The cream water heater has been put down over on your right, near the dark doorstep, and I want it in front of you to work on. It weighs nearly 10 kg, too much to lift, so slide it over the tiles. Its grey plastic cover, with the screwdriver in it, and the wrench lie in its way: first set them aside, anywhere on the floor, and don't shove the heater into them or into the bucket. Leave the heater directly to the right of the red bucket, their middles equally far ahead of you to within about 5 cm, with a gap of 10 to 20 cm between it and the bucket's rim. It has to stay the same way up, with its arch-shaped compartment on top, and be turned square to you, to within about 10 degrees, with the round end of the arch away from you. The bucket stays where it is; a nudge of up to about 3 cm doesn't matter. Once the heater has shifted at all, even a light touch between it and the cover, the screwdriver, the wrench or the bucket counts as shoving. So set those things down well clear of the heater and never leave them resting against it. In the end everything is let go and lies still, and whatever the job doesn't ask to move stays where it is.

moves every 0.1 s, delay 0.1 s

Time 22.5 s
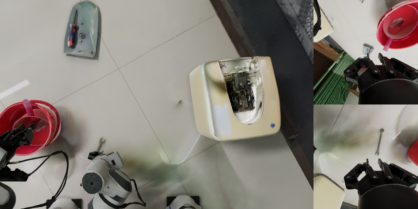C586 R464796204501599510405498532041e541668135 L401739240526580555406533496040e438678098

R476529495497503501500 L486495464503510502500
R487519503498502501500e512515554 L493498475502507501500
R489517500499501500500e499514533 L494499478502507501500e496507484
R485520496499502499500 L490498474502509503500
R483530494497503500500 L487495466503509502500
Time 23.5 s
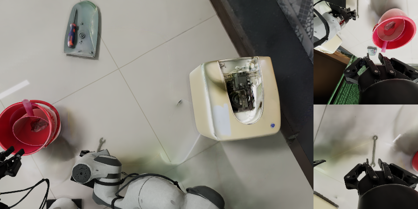C586 R450817200500600502407499538041e541682172 L393736219535576555406529520040e438685084

R494509502499501500500
R495507499
R496507499
R497507500500501500500
R496507500
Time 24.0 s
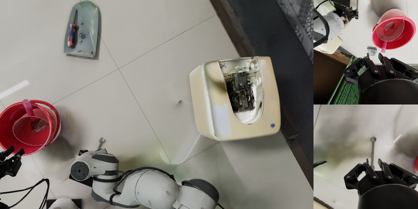C586 R448822200500600501408500539041e539686176 L393736219535576554406528520040e438685085

R495507500499501500500
R497504500
Re497499498
Re497497495
hold
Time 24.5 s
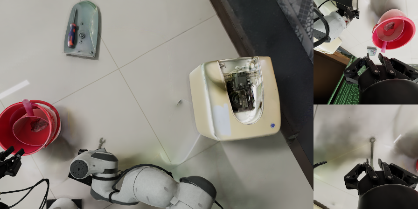C586 R447824200500600500408500540041e537687178 L393736219534577554406528520040e439685085

hold
hold
hold
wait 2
R500503500500499500486
R500506500500499500486
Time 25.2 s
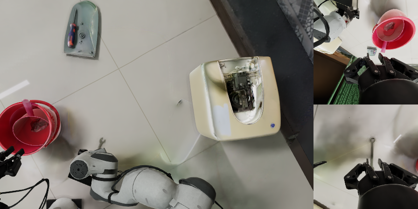C586 R447824200500600500408500540039e537687177 L393736219534577554406528520040e439685085

R500506500500500501489
R499506500
R500506500501499500500
R499506500
R498506500
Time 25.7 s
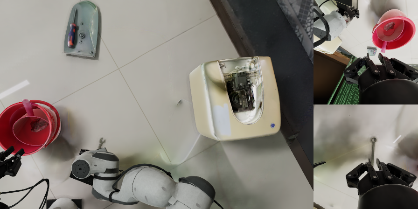C586 R447826199500600500408500538027e536688178 L393736219534577554406528520040e439685085

R498507501
R499506501
R499506501
R499506501
R498506500
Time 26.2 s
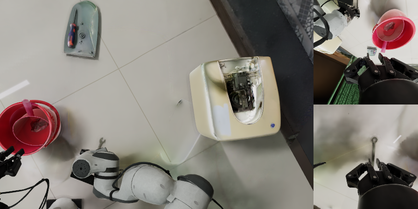C586 R447829199500600500408500538027e535689179 L393736219534577554406528520040e439685085

R498506500
R498506502
R499506501
R498505500
R499504501
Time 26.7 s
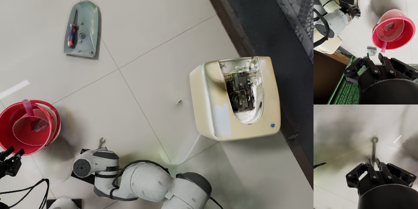C586 R447832199500600500408500538027e534691180 L393736219534577554406528520040e439685085

R498504501
R498504501
R498503500
R499502500
R499502500
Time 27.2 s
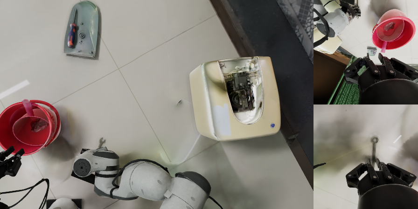C586 R447833199500600500408500538027e534691181 L393736219534577554406528520040e439685085

hold
hold
hold
hold
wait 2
R500499500500500500474
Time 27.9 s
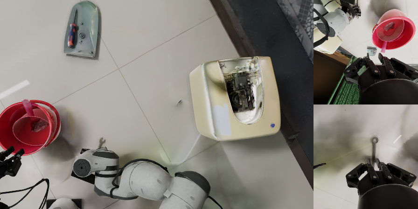C586 R447833199500600500408500538027e533692181 L393736219534577554406528520040e439685085

R500499500500500500474
R500499500500500500478
R500499500500500500488
R500499500500500500490
R500499500500500500490
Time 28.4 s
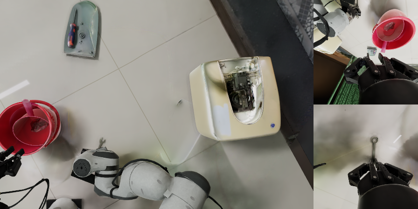C586 R447833200500600500408500538011e534691181 L393736219534577554406528520040e439685085

R500499500500500500490
hold
R501491500
R501484500
R501479500
R501480499
R501489499
R502497499
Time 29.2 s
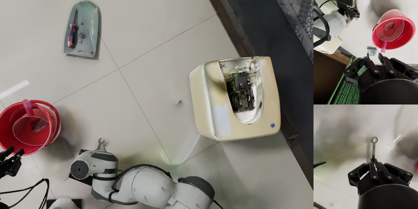C586 R446825200500600501408500538011e536688178 L393736219534577554406528520040e439685085

R501502498
hold
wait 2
R505501486499494500490
R510501472499489500490
R513499464500488500490
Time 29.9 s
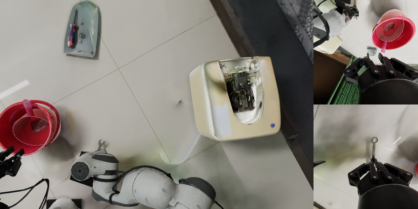C586 R448825196500600499405500533011e537686177 L393736219534577554406528520040e439685085

R508498479501493500490
R508499480501493500490
R509500475500490500490
R514499464500488500490
R509498479501493501490e500489484
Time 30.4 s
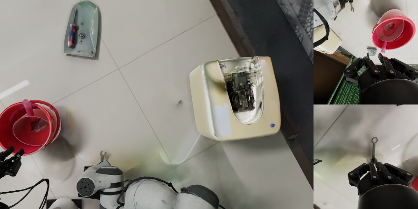C586 R453825181500600499401501514011e538682171 L393736219534577554406528520040e439685085

R508499481500493501490e500490485
R509500474500490500490
R512500464500488499490
R508498479501493500490
R508499481500493500490
